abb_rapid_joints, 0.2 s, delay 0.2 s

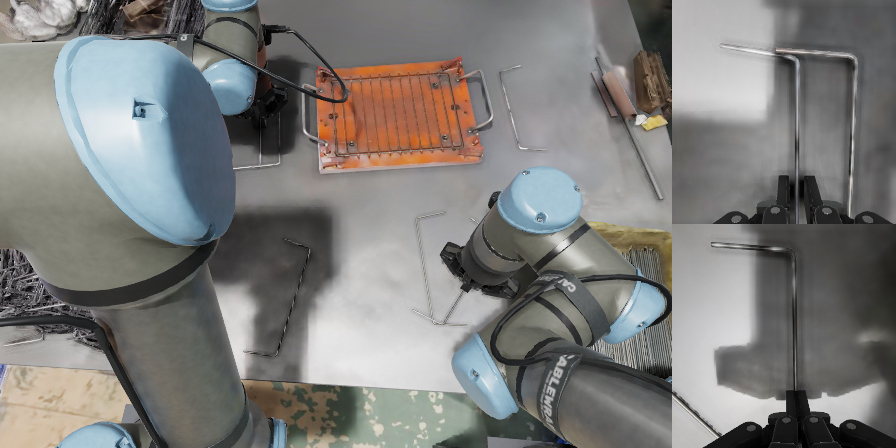R joints -49 -84 -147 -39 92 71, 312 -177 9, 0 0 -100, -50 -86 0, 2. L joints -84 -118 -102 -48 93 -3, 619 227 14, 5 5 -100, 16 -99 -4, 14. Camera 78 4 750, 40 6 -91, 8 -100 -3
T_ROB_R: MoveAbsJ [-48.8,-83.8,-147.0,-38.8,91.8,71.3], vmax, fine, tool0;
T_ROB_R: g_MoveTo 2.3;
T_ROB_L: MoveAbsJ [-83.9,-118.3,-102.2,-47.7,93.0,-3.0], vmax, fine, tool0;
T_ROB_L: g_MoveTo 13.6;

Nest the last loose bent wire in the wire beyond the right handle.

T_ROB_R: MoveAbsJ [-48.8,-79.4,-144.9,-45.3,91.8,71.4], vmax, fine, tool0;
T_ROB_R: g_MoveTo 0.2;
T_ROB_L: MoveAbsJ [-83.9,-116.3,-101.0,-51.3,93.1,-3.1], vmax, fine, tool0;
T_ROB_L: g_MoveTo 21.9;
